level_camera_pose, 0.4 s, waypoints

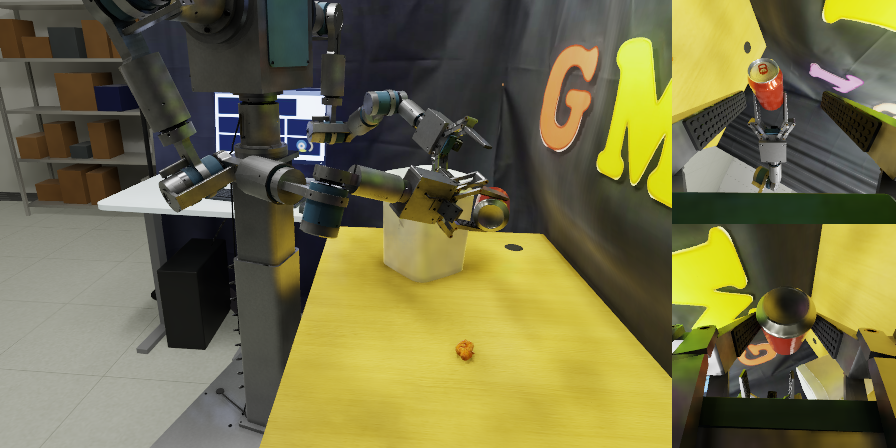R 296 278 828, 85 31 43, -40 90 14, 64. L 291 221 935, 34 30 -89, 40 -90 -15, 93. Base. Camera 620, 0 34 94, 100 0 0
R574570457585531543460590514064 L573555484534530411540410485093 B500500500

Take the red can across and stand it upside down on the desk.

R568605433577562515450573454023 L573555484534530411540409485093
